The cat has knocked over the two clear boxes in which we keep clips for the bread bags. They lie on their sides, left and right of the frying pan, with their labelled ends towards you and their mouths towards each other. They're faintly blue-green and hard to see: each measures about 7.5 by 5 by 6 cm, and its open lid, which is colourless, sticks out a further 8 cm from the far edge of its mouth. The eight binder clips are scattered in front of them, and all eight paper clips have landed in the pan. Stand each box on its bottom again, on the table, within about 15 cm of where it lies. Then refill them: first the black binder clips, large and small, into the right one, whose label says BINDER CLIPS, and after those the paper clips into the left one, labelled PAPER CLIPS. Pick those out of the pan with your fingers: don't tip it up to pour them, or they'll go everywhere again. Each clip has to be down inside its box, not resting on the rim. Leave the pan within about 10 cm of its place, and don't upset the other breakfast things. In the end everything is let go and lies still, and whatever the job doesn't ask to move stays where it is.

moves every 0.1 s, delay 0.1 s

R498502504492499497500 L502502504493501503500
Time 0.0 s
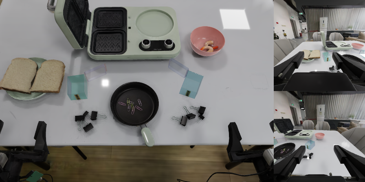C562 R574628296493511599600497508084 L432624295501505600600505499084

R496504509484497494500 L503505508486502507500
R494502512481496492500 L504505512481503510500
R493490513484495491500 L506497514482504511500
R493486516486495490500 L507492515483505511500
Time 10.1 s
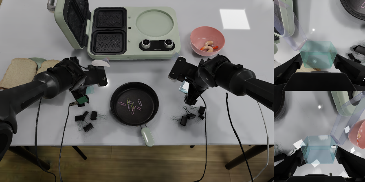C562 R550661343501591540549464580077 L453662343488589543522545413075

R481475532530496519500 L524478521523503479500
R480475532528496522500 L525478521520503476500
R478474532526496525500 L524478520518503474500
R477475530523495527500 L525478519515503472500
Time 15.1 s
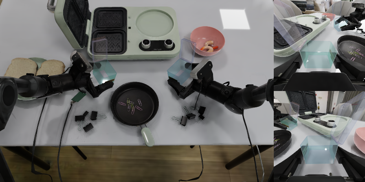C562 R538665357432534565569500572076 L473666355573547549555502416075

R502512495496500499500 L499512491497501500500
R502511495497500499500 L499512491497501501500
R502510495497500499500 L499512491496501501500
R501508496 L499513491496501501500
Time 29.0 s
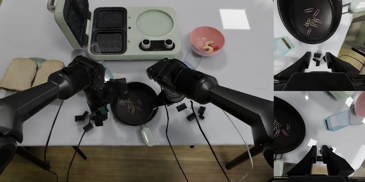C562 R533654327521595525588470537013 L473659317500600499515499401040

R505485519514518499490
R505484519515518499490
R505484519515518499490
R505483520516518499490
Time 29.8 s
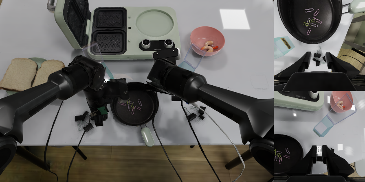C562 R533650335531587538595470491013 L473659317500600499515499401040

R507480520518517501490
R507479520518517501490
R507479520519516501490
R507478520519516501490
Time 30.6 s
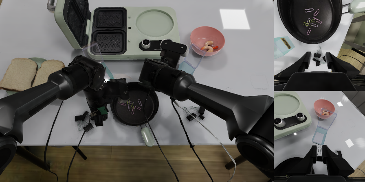C562 R533647343539578549586488451013 L473659317500600499515499401040

R508474520521515502490
R508474520522515502490
R508476516517510500490
R508478512512505498490
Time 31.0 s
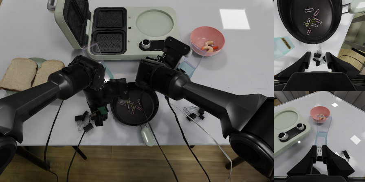C562 R533646347542572555578502437013 L473659317500600499515499401040

R508479509508502496490
R508479509507501496490
R508479508507501495490
R507480508507501495490
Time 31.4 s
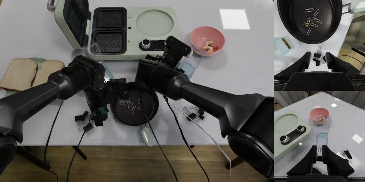C562 R533645348543571556577503436013 L473659317500600499515499401040

R506482507506500496490
R506487504504501497490
R505491501502501498490
R505493499
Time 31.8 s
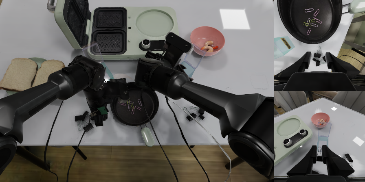C562 R534642350544567559578504437013 L473659317500600499515499401040

R505495498
R505497498
R504499498
R504499498
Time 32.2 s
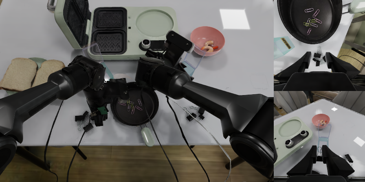C562 R534641350544567560578505437013 L473659317500600499515499401040

R504500498
R504500498
R504500498
R504500498
R504499498
R504500498
R504500498
R504500498
R504500498
R504500497
R504499498
R513506503497505498490
R523512508495508498490
R531519511494511499490
R532523511493512499490
R523518507495509499490
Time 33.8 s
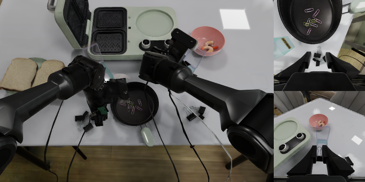C562 R541644354548569554573502432013 L473659317500600499515499401040

R514518502496506499490
R509518499496504500490
R506519499497503500490
R505515499497503500490
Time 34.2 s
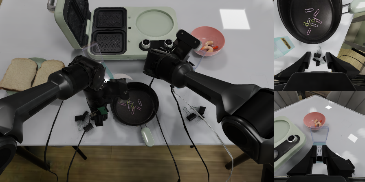C562 R544649355551570550570499429013 L473659317500600499515499401040

R503515499498502501490
R503514498
R502514499
R501516499498501502490
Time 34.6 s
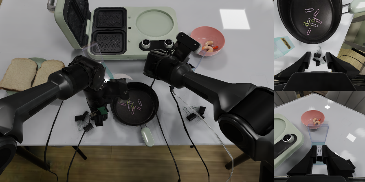C562 R544652355553570548569497428013 L473659317500600499515499401040

R500516500
R500516501
R499514501
R498511501
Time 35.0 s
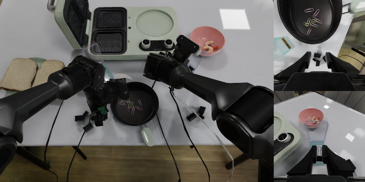C562 R545654354554570546568495427013 L473659317500600499515499401040

R497509502500499503514
R497508502
R497508502500499503500
R497508502500499503490
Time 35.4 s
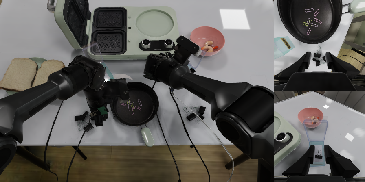C562 R545654354554570546568495427025 L473659317500600499515499401040

R496507503500499503490
R495506503500498503495
R494504503500498503500
R494504504501498503500
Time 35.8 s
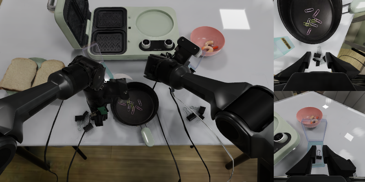C562 R546655354555570545567495426016 L473659317500600499515499401040

R494504504501498503500
R494504504500498503500
R494504504500497503500
R494504504500497503500
R494504504500497503500
R494503504501498503500
R495503503501498503500
R495503503501498503500
R494503503501498503500
R496488502499497505500 L500512499500501501487
R497474500498497507500 L500524498500501501487
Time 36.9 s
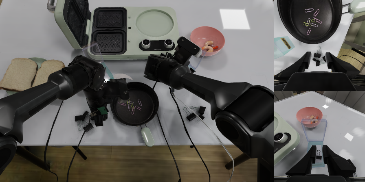C562 R546655354554571545568495427016 L473660317499600499515499401033

R498470499498497506500 L499526498500501501494
R509471489495496506500 L501526500
R520476479491496505500 L501525501
R525482474488496505500 L501524501
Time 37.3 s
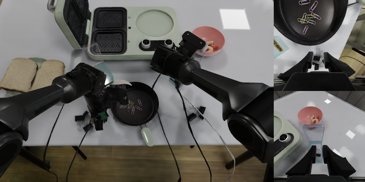C562 R549649351547578541570495429016 L473667316499600498515498401028

R526486473488496507540 L501517501
R526489471488496508540 L501510501
R523491474490496508539 L502505501
R523492474491496509520 L501504500
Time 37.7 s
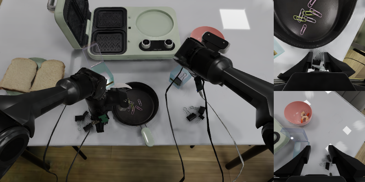C562 R559645341541586529572489431063 L472671316499600498515499401028

R523493473492497510507 L501504500
R522493474493497511500 L501504500
R521494474495498512500 L501503500
R522495474496498513500
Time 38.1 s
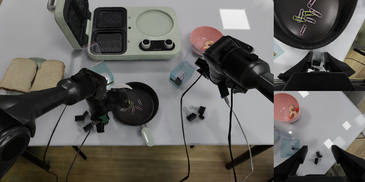C562 R569642331532593520572490432070 L473671316499600499515499401028

R520496475497499512500
R520496476499500513500 L500504500
R519497477501501513500 L500506500
R518497479502502513500 L500508500
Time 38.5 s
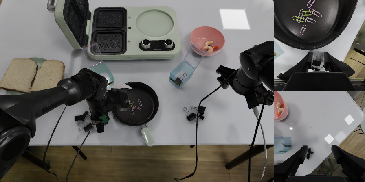C562 R579640320521596516571496430070 L473671316499600499515499401028

R509499489503501509500 L500508500
R506499493504501508500 L500508500
R504500496505502507500 L499508499
R505500496505502507500 L499508498
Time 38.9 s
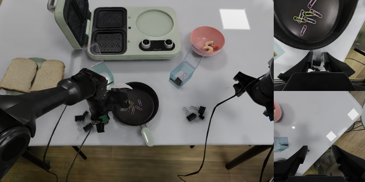C562 R585639314515597516568502427070 L473671316499600499515499401027

R503501499505501507500 L499508498
R501501501504501506500 L499508498
R499501503504500506500 L499508497
R499501505504500505500 L499509497
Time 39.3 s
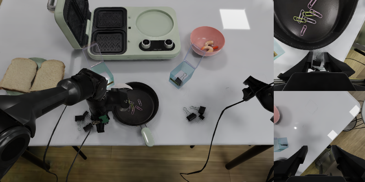C562 R588638310512598518565505425070 L473671316499600500514500401027

R499501505504500505500 L499509497
R499501505505501505500 L498509497
R499501506505501505500 L498509497
R496502509504500505500 L498509497498500500478
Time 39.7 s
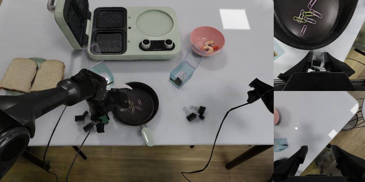C562 R590638308511598519564508423070 L473671316499600500514500401027

R495502511503499504500 L499509497498500500478
R494502512503499504500 L498508497498500500491
R494502512503499503500 L498509496498500501494
R494502512503499503500 L498509496498500501494
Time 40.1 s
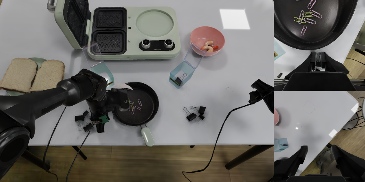C562 R591638307510598519564508423070 L473671316499600500514500401012

R493502512503499503500 L498509497498499500494
R494502511503499503500 L498509497
R496502508 L498509496
R498501505 L498509497
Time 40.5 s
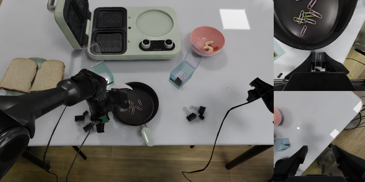C562 R589638310507597521564512424070 L473671316499600500514500401012

R499500503 L498509497
L498509497
L498509496
L498509497
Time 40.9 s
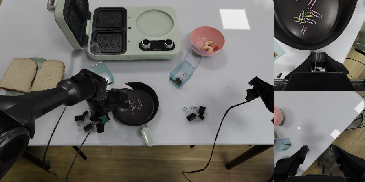C562 R589638310507597522564513424070 L473671316499600500514500401012

L498509497
L498485497500497499490
L498461497502495498490
L503450500507491494490
L508445504512488490490
L521456513513488488490
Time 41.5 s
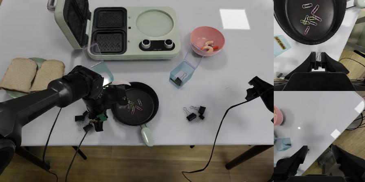C562 R589638310507597522564513424070 L473660316504600507521506402012

L530467516511489488490
L538474521510490488490
L530479519508493490490
L532482521507493489490
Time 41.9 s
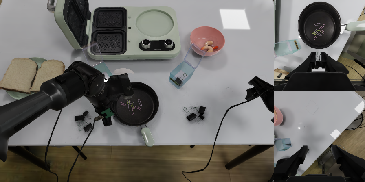C562 R589638310507597522564513424070 L482653320511598517531513406012

L536483523507492489490
L543481526508491487490
L535482522508493488490
L535480523507493488490
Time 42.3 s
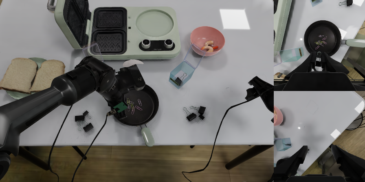C562 R589638310507597522564513424070 L491651325517596522538514409012

L539478525508492486490
L545475528508491484490
L536477523508493486490
L537475523507493486490
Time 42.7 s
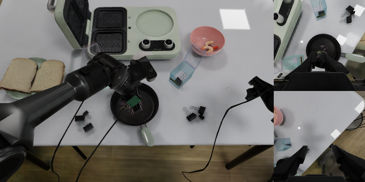C562 R589638310507597522564513424070 L501649331523593527546514412012

L540473526508492485490
L546470529508491482490
L537471524508493484490
L537469524508493484490
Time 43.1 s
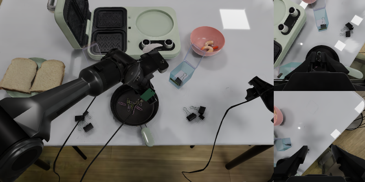C562 R589638310507597522564513424070 L511648336529590532554512416012

L541466526508492482490
L544464528508491480490
L537464524508493482490
L533463522508494483490
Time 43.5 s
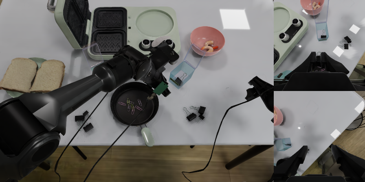C562 R589638310507597522564513424070 L521647342535586536561508421012

L530462521508495484490
L529461520508495484490
L526461518508495485490
L524461516509496486490
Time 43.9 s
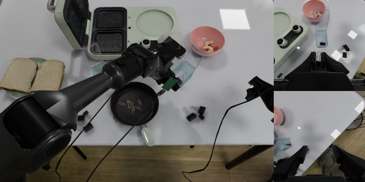C562 R589638310507597522564513424070 L527647345539584538565504424012

L521461515509497486490
L519460515509497487490
L518459515509497487490
L518458515509497487490
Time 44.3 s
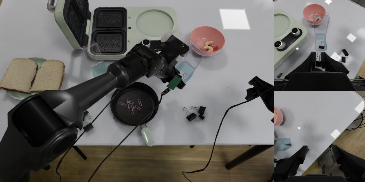C562 R589638310507597522564513424070 L530647347541582539567502426012

L518458515509498487490
L516459514509498488490
L513459512509499489490
L512459511509499490490
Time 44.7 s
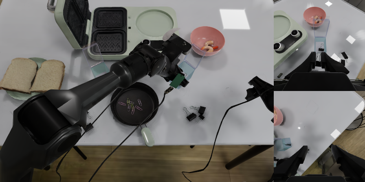C562 R589638310507597522564513424070 L532647348542581540568500427012

L511458510509499490490
L511458510509499490490
L510459510509499490490
L508464509508500492490
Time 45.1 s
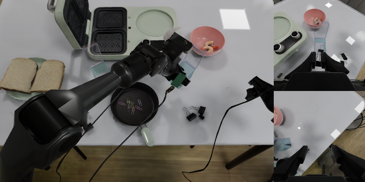C562 R589638310507597522564513424070 L533644349545579543569500428012

L505473506506500494490
L502485503503500497490
L500495501
hold
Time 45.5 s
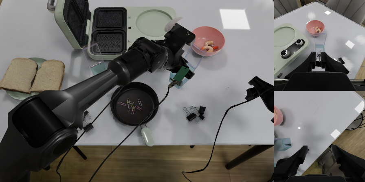C562 R589638310507597522564513424070 L535637350548574547569500428012

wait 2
L507511505
L514521510500499500490
L519531513
L520536512499498500490
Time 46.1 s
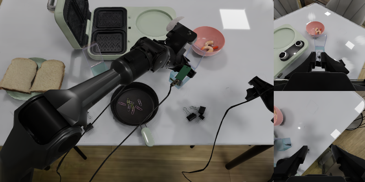C562 R589638310507597522564513424070 L538641353549573547570500428012

L514528508
L509522505
L506518504
L505516503
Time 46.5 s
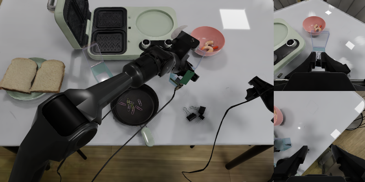C562 R589638310507597522564513424070 L542650355548574547570499429012

L504513502
L502512500
L501511500
L500512499
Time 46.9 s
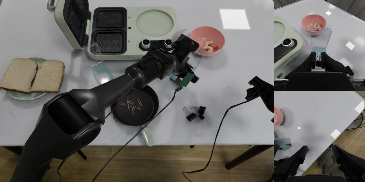C562 R589638310507597522564513424070 L543652356549573548571499429012

L500514498
L499516497
L499517497
L499515497
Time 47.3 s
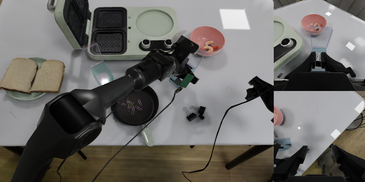C562 R589638310507597522564513424070 L543655356549573548571499429012

L499511497
L499508497
L499507497500500502514
L499507497
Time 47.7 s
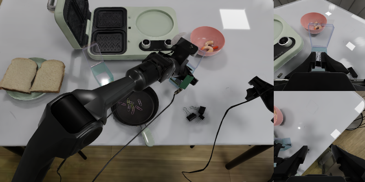C562 R589638310507597522564513424070 L543656356549573548571499429015

L499506498500500502496
L498505498
L498505499
L499503500
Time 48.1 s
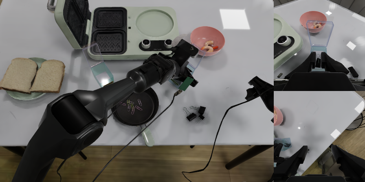C562 R589638310507597522564513424070 L543658356548574548571500429012

hold
hold
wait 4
L498482499499500499500
L495466498499499498500
